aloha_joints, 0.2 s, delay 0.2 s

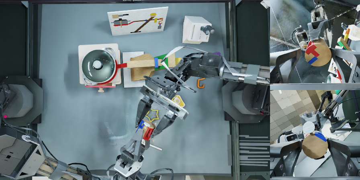R joints -17 4 32 102 75 -100, -87 -34 273, -82 58 1, 50 72 -47, 46. L joints -35 36 -10 98 101 -41, -88 -30 277, 87 -45 21, 5 -34 -94, 60. Camera 0 2 848, 5 -1 -100, -1 -100 1
[-0.604, 0.634, -0.178, 1.703, 1.764, -0.710, 0.98, -0.305, 0.065, 0.551, 1.774, 1.302, -1.738, 0.75]

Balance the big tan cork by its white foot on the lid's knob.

[-0.604, 0.642, -0.181, 1.693, 1.757, -0.703, 0.34, -0.304, 0.065, 0.550, 1.774, 1.302, -1.737, 0.03]
